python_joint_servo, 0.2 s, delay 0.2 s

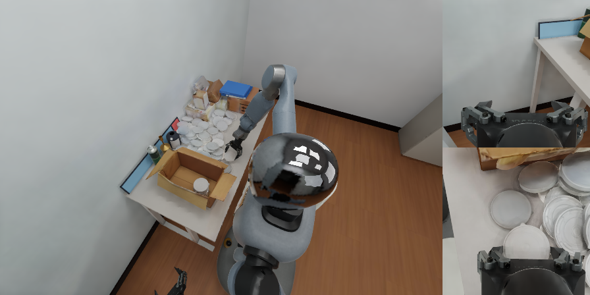R joints -94 -38 -3 107 53 20 -13, 302 -426 33, 22 31 -93, 94 -32 12, 80. L joints 108 -80 -72 -136 -13 35 44, 306 318 113, 78 -23 -57, -28 -96 1, 103. Camera 78 240 1071, 24 -55 -80, -92 -40 0
right.servo_j([-1.643, -0.656, -0.045, 1.870, 0.927, 0.355, -0.220])
right.gripper.move(0.080)
left.servo_j([1.887, -1.400, -1.262, -2.377, -0.234, 0.607, 0.774])
left.gripper.move(0.103)

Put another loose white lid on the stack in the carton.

right.servo_j([-1.601, -0.685, -0.079, 1.884, 0.941, 0.376, -0.239])
right.gripper.move(0.063)
